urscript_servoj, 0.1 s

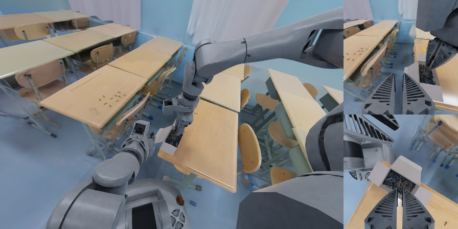R joints 65 -52 -129 -129 62 -63 26, 390 -202 89, 0 0 -100, 99 -12 0, 13. L joints 80 1 45 -154 27 74 -2, 384 -56 120, 73 -34 -60, -43 -90 0, 23. Base. Head -18 48. Camera 53 8 613, 63 -29 -72, -26 -95 17
servoj([1.1361, -0.9162, -2.2548, -2.2442, 1.0819, -1.1021, 0.4499]) # right
rq_move(227) # right
servoj([1.3963, 0.0181, 0.7777, -2.6805, 0.4772, 1.2968, -0.0409]) # left
rq_move(206) # left
set_base([0.000, 0.000, 0.0000])
set_head([-0.3115, 0.8359])

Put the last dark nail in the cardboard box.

servoj([1.2048, -0.9221, -2.2649, -2.2388, 1.1030, -1.1137, 0.5009]) # right
rq_move(209) # right
rq_move(205) # left
set_base([0.000, 0.000, -0.0007])
set_head([-0.3109, 0.8337])
